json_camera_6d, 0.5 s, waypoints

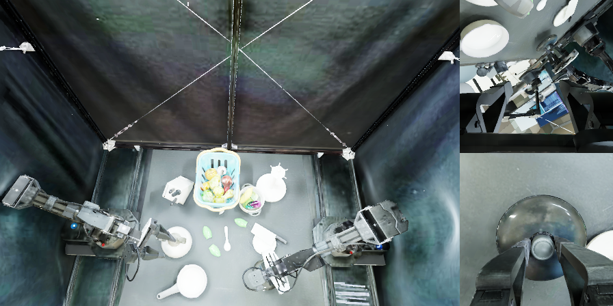R 142 470 1083, -28 52 81, -37 -84 41, 26. L -226 331 983, 84 47 27, 52 -83 -21, 62. Camera 1243, 3 -45 -89
{"right": {"position": [0.142, 0.470, 1.083], "rotation": [-0.888, 0.186, -0.421, -0.369, -0.835, 0.407], "gripper": 0.026}, "left": {"position": [-0.226, 0.331, 0.983], "rotation": [-0.127, -0.317, 0.940, 0.525, -0.826, -0.207], "gripper": 0.062}}

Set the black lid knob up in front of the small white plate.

{"right": {"position": [0.150, 0.491, 1.118], "rotation": [-0.884, 0.213, -0.416, -0.390, -0.828, 0.404], "gripper": 0.000}, "left": {"position": [-0.224, 0.367, 0.969], "rotation": [0.026, -0.530, 0.847, 0.691, -0.603, -0.399], "gripper": 0.062}}
